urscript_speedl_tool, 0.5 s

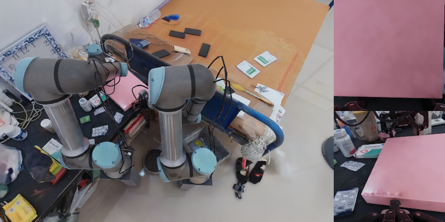R -190 1010 576, -70 64 30, 52 18 83, 1. L -380 1032 751, 0 100 0, -69 -1 -72, 87. Camera 1042, 1 88 47, 100 -2 0

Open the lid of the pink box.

speedl(in_tool([0.005, 0.001, 0.005, 0.00, 0.00, 0.00]), a=5) # right
rq_move(254) # right
speedl(in_tool([-0.001, 0.000, -0.001, 0.00, 0.00, 0.00]), a=5) # left
rq_move(0) # left
